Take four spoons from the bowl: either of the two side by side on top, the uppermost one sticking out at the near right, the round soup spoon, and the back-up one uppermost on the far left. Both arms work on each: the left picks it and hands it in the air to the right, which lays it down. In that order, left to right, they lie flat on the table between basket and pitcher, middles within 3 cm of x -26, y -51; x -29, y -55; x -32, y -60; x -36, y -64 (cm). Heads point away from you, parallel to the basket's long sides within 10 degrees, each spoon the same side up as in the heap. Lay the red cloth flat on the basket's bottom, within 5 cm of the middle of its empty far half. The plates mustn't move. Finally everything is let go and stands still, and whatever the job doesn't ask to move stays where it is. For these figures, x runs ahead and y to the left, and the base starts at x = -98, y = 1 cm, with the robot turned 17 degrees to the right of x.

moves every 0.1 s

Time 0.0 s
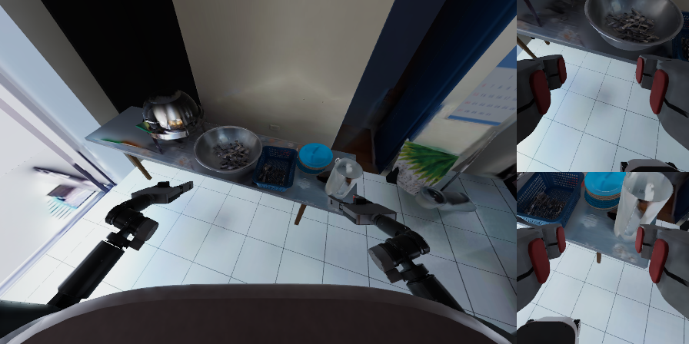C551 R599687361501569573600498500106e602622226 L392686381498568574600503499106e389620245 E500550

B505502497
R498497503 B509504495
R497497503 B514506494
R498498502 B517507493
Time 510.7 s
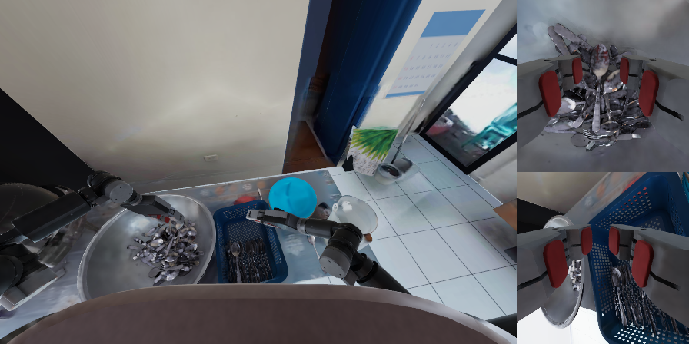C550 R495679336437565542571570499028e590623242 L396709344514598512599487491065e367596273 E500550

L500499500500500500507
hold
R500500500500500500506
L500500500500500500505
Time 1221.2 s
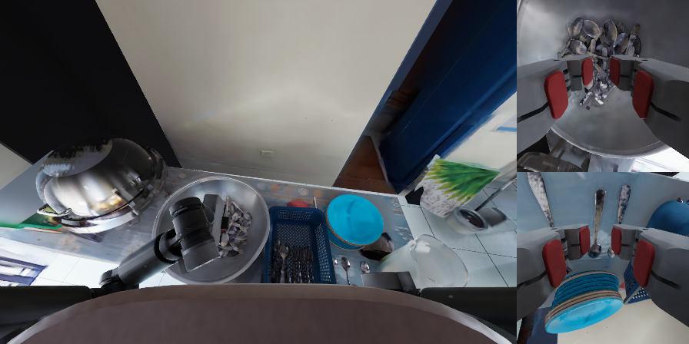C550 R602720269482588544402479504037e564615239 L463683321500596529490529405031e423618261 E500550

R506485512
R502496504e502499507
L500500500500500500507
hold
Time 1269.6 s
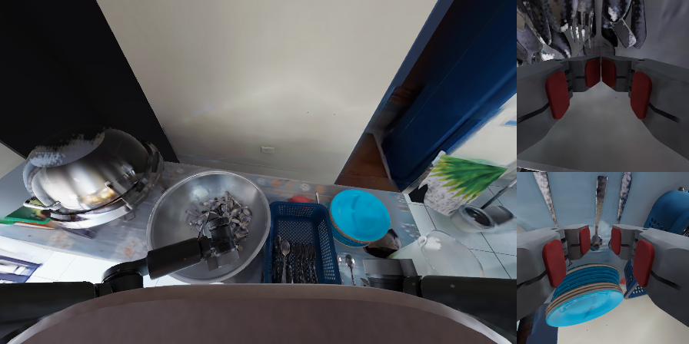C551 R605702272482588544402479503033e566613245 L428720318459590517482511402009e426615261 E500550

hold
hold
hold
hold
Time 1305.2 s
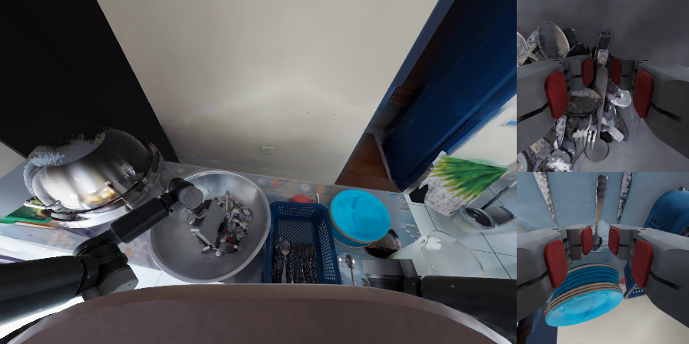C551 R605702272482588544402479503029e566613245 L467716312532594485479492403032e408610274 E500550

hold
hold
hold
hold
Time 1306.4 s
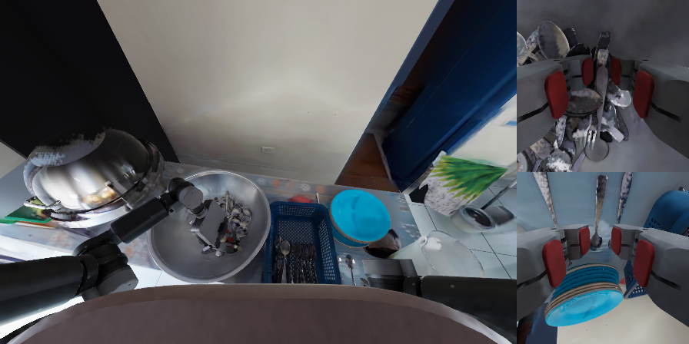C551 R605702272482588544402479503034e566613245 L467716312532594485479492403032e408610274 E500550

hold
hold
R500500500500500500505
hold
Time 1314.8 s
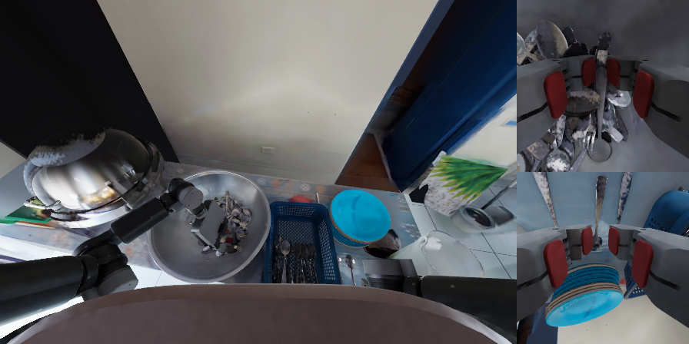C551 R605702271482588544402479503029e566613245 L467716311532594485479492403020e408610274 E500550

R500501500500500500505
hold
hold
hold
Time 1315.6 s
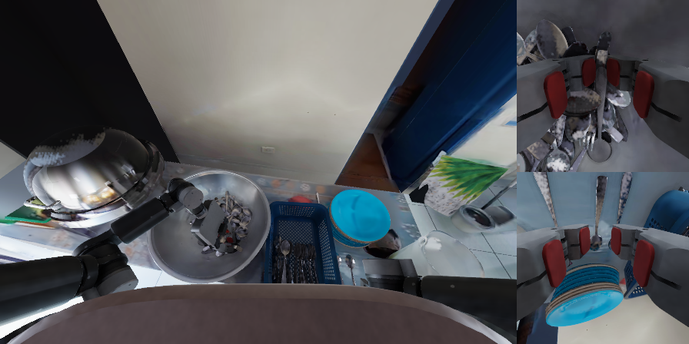C551 R605702271482588544402479503034e566613245 L467716311532594485479492403020e408610274 E500550

hold
hold
R500501500500500500506
hold
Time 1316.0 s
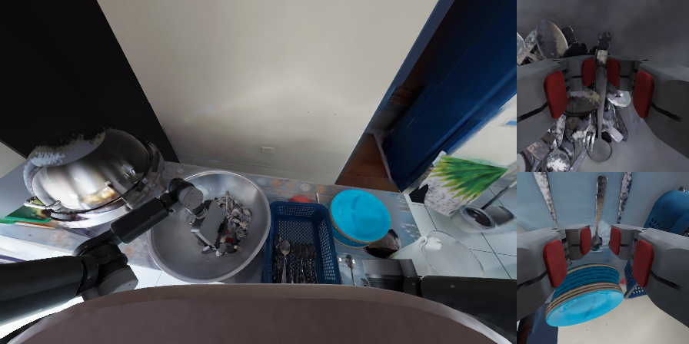C551 R605702272483588544402479503034e566613245 L467716311532594485479492403020e408610274 E500550

hold
R500500500500500500505
hold
hold
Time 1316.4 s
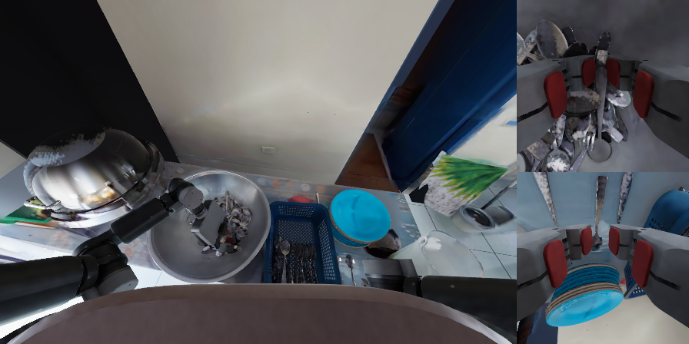C551 R605702271483588544402479503030e566613245 L467716311532594485479492403020e408610274 E500550

hold
hold
hold
hold
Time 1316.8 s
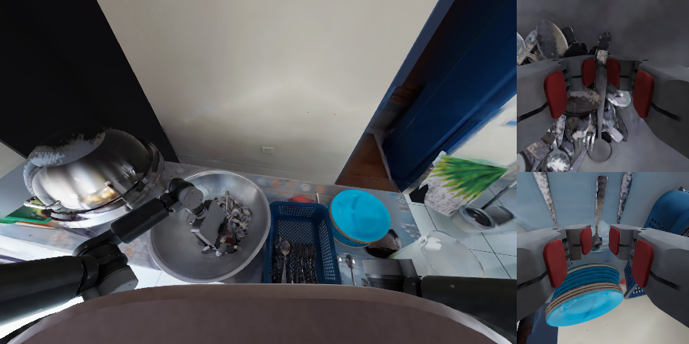C551 R605702271483588544402479503033e566613245 L467716311532594485479492403020e408610274 E500550

R500501500500500500505
hold
hold
R500500500500500500505
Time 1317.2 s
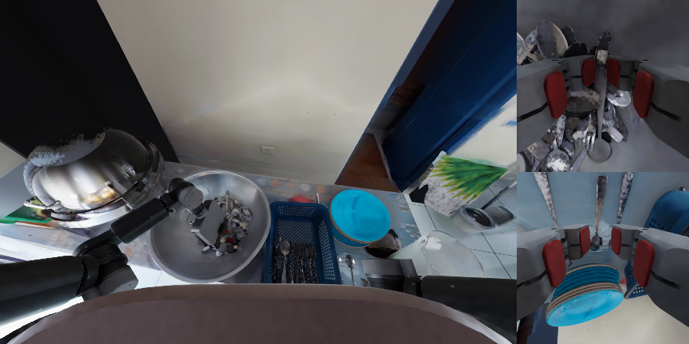C551 R605702272483588544402479503036e566613245 L467716311532594485479492403020e408610274 E500550

hold
hold
hold
hold
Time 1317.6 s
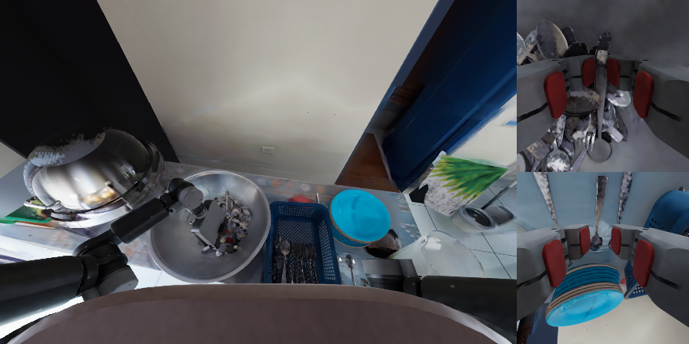C551 R605702272483588544402479503034e566613245 L467716311532594485479492403020e408610274 E500550

hold
hold
R500500500500500500505
hold
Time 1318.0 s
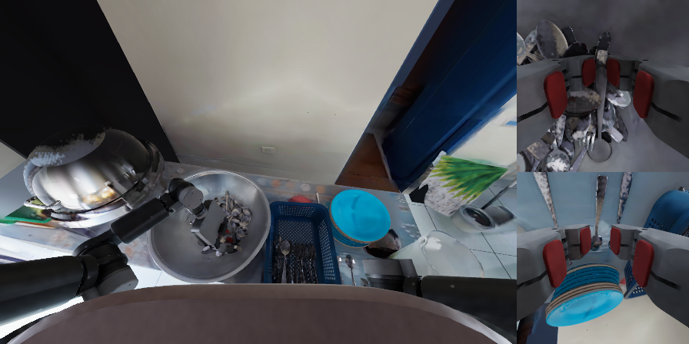C551 R605702272482588544402479503032e566613245 L467716311532594485479492403020e408610274 E500550

hold
R500501499500500500506
hold
hold
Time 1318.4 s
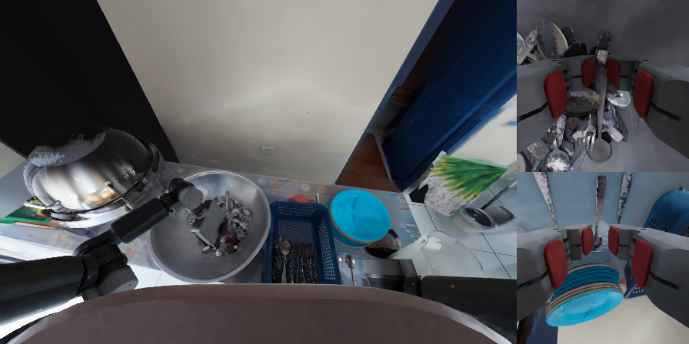C551 R605702272482588544402479503032e566613245 L467716311532594485479492403020e408610274 E500550

R500500500500500500506
hold
hold
R500501500500500500505
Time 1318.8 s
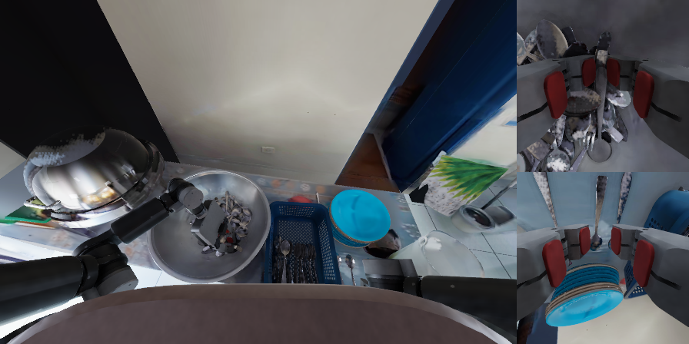C551 R605702272482588544402479503036e566613245 L467716311532594485479492403020e408610274 E500550

hold
hold
hold
R501500500500500500505
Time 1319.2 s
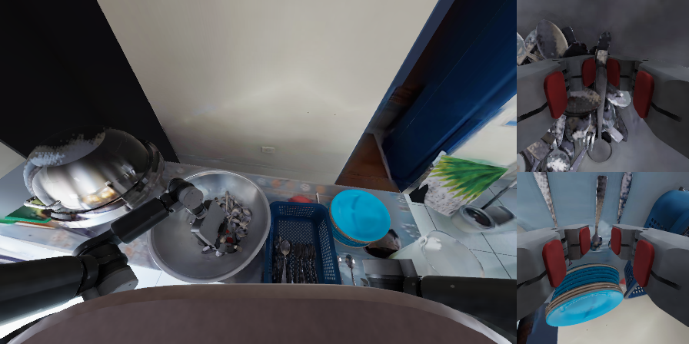C551 R605702272482588544402479503034e566613245 L467716311532594485479492403020e408610274 E500550

hold
hold
hold
hold
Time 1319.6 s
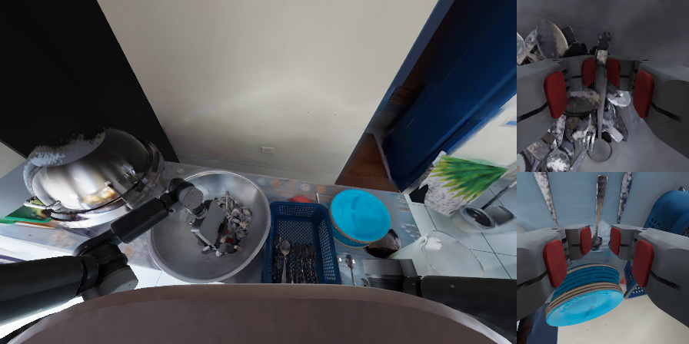C551 R605702272482588544402479503033e566613245 L467716311532594485479492403020e408610274 E500550

hold
hold
hold
hold
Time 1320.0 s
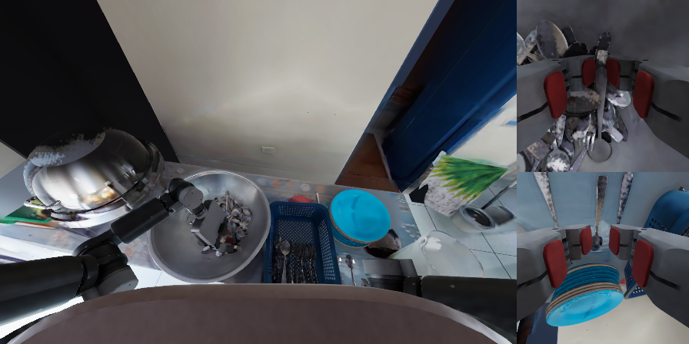C551 R605702272482588544402479503032e566613245 L467716311532594485479492403020e408610274 E500550

hold
hold
hold
hold
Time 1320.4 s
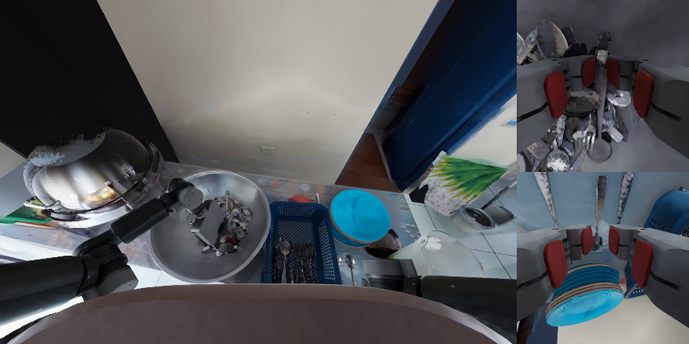C551 R605702272482588544402479503029e566613245 L467716311532594485479492403020e408610274 E500550

R500501500500500500507
hold
hold
R500500500500500500505
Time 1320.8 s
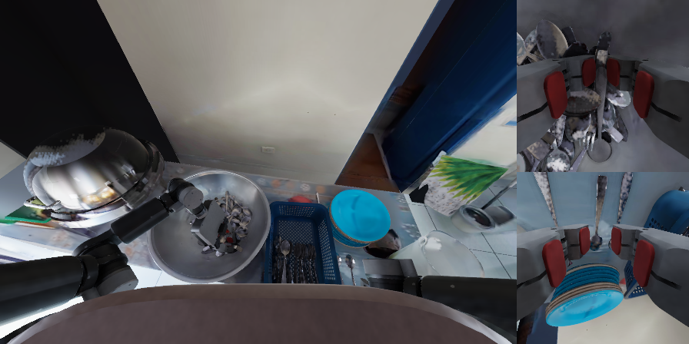C551 R605702272482588544402479503036e566613245 L467716311532594485479492403020e408610274 E500550

hold
hold
R500501500500500500505
hold
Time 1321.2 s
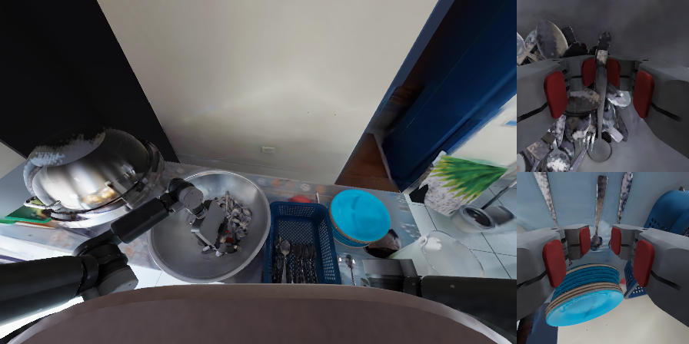C551 R605702272482588544402479503032e566613245 L467716311532594485479492403020e408610274 E500550

hold
hold
hold
hold
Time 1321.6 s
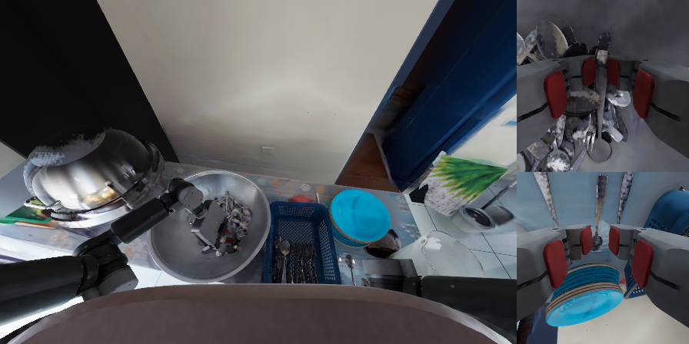C551 R605702272482588544402479503031e566613245 L467716311532594485479492403020e408610274 E500550

hold
R500500500500500500505
hold
hold
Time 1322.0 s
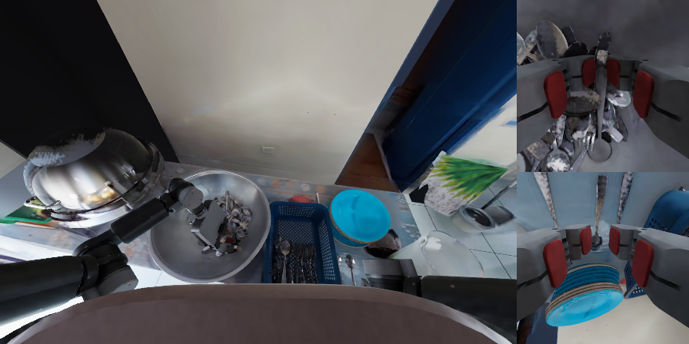C551 R605702272482588544402479503034e566613245 L467716311532594485479492403020e408610274 E500550

R500500500500500500506
L499500499500500500496
L499499498
R500501500500500500507 L499498498500500500507
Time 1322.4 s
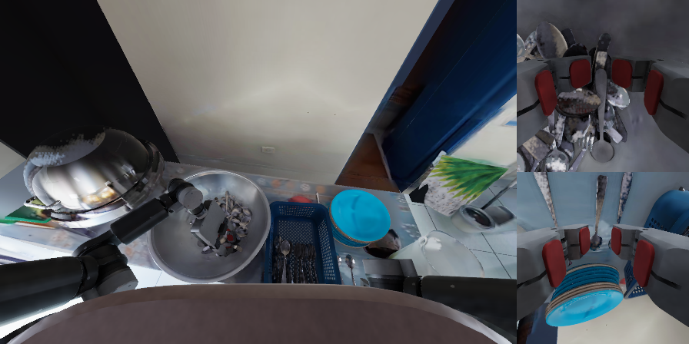C551 R605702272482588544402479503036e566613245 L468716311532594485479492403013e408611273 E500550

L498499497
L497499497
R500500500500500500505 L497499496
L496498496
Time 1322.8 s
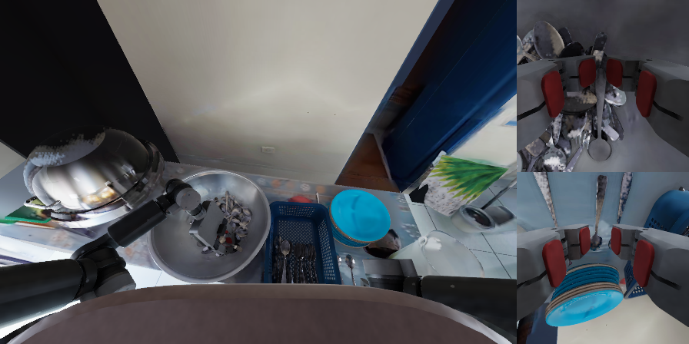C551 R605702272482588544402479503034e566613245 L467715309532594485479492403015e407612272 E500550

L496498496
L497497498
R500501500500500500505 L500500500
L500500500
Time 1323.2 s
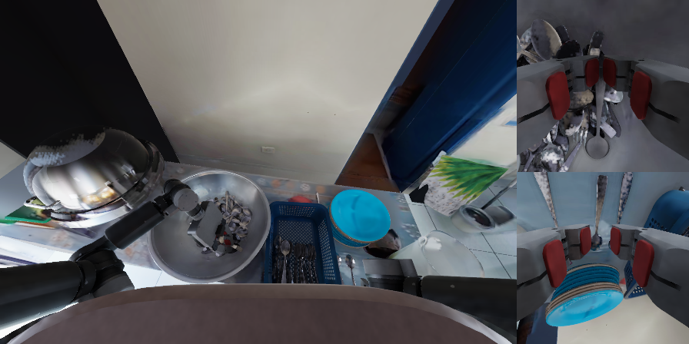C551 R605702272482588544402479503031e566613245 L466714309532594485479491403013e406613271 E500550

hold
R500500500500500500506
hold
hold
